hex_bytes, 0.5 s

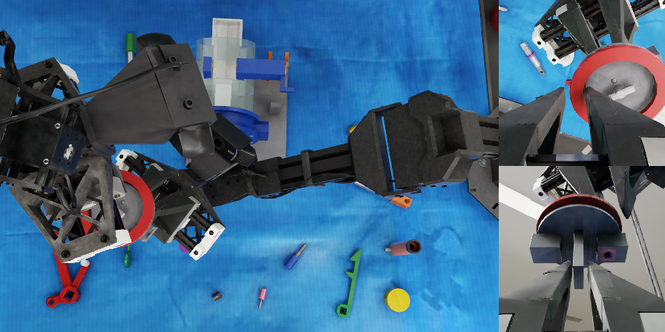R -106 505 60, -25 -94 -22, -77 5 64, 7. L -124 446 86, 8 100 4, 36 1 -93, 9. Camera 809, 2 98 21, 100 -2 0

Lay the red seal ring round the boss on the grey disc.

800800800800800800FFF7F98007F9800800800FFF
